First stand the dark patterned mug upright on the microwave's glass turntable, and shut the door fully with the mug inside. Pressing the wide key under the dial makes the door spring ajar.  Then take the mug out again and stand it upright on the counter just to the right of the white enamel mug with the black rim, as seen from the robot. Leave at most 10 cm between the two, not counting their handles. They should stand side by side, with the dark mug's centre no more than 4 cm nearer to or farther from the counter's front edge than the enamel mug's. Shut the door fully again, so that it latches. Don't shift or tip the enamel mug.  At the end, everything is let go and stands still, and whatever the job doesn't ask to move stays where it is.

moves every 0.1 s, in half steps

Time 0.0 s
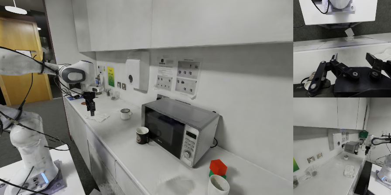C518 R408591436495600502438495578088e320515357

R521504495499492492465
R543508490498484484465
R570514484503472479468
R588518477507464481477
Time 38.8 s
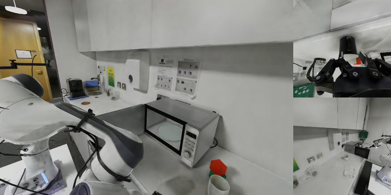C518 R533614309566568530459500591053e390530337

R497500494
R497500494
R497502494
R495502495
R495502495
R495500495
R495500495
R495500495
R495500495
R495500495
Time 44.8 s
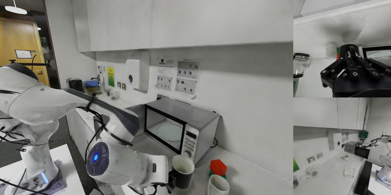C518 R529608342563566541447499585013e384522342

R407492594496478503490e437448538
R406496591497478505490
R406500591497478505490
R408502590495478505490
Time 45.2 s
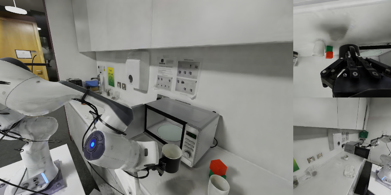C518 R521604355559565547438499579013e377518345

R408504590495478505490
R408506590495478505490e450456558
R408510588495480505490e450460558
R413514581495480505490
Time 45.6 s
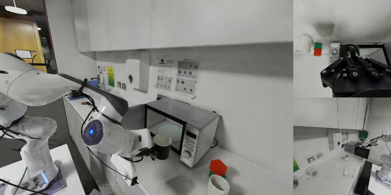C518 R513601368554565553431500572013e372513350

R426520559495486505490
R433524550495488507490
R438526543495488507490
R441526541497488507490
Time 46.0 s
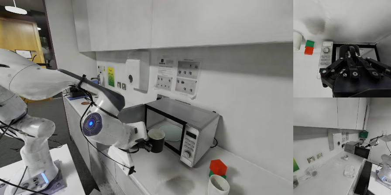C518 R507600376551566555427500568013e368511353

R447528536497490505490e477486524
R450528530499492504490
R453530525499494504490
R457530522499494504490
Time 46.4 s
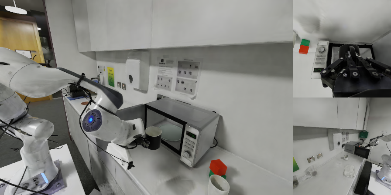C518 R504599380549567556424501566013e366510355

R459530522499494504490
R461530522499494504490
R461530522499494504490
R464530515499494504490
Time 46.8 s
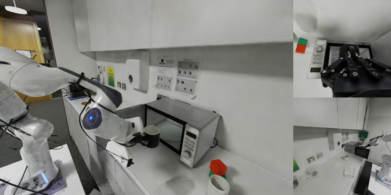C518 R503599382548567557423501564013e365509355

R465530511501496504490
R469532507501496504490
R468532505
R470530504
R470530504
R471530506
R471530506
R471530506
R471530506
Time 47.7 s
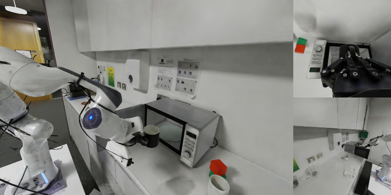C518 R502599383548567557423501564013e364509355

R471530506
R473526506
R480518505
R490508503
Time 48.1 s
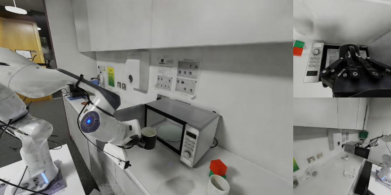C518 R499603383546567558422500563013e364509355

R496502503
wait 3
Re497508480
Re491518453
Re487532425
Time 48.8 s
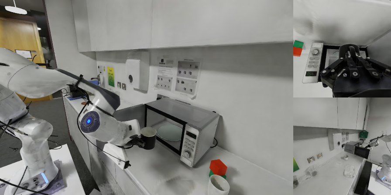C518 R498603383545568557422500562013e363510354

Re484544403
R505498503e484556389
R507496507506504499490e487566383
R508498511508504499490e489572382
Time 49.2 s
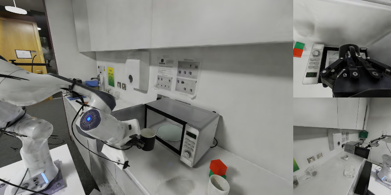C518 R498603382544570555421501562013e360515344

R510496515508504497490e491580384
R511496517510502497490e494584390
R513496518510502497490e497588393
R513496518510502497490e499594399
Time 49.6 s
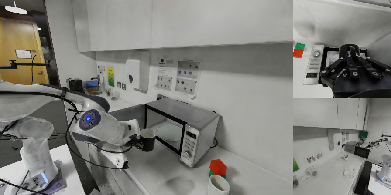C518 R497603381544571555422501562013e358523331

R513496520510502497490e502598405
R513494522510502497490e505602408
R514494524510502497490e506606414
R512496525510500497490e509606422
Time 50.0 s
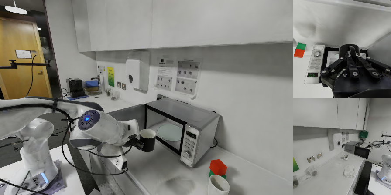C518 R497603381545571554422502563013e357534321

R511496523510500499490
R513496522510500499490
R517496520508500499490
R517496518
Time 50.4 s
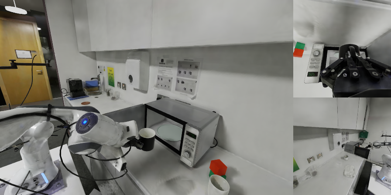C518 R497603381546568557422500563013e355541315

R517498518
R517500518
R517500518
R516500516
R516500516
R516500516
R516500516
R516500516
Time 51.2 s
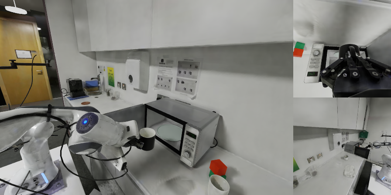C518 R497603382546568557422500563013e356542315

R514500514
R512500510
R507500503
hold
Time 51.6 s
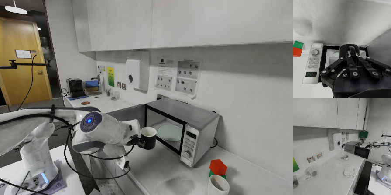C518 R499603384546568558422499563013e358543314

hold
hold
R519500521
R539500545
